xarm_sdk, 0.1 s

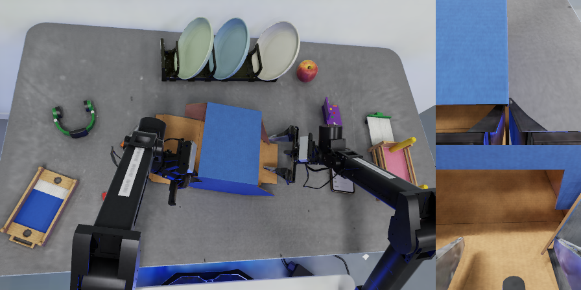R 436 -112 34, 19 86 -48, 98 -21 2, 90. L 340 117 91, -13 -74 -66, -99 15 2, 3. Camera 145 206 860, 35 -18 -92, -5 -98 17
right.set_servo_cartesian([435.8, -112.1, 34.3, 177.6, -61.4, 80.0])
right.set_gripper_position(850)
left.set_servo_cartesian([340.3, 116.8, 90.7, 177.9, -48.4, -97.2])
left.set_gripper_position(25)

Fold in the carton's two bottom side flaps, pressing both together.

right.set_servo_cartesian([420.9, -78.3, 35.2, 178.1, -61.9, 80.1])
left.set_servo_cartesian([337.6, 119.5, 83.0, 176.9, -46.5, -96.9])
left.set_gripper_position(0)
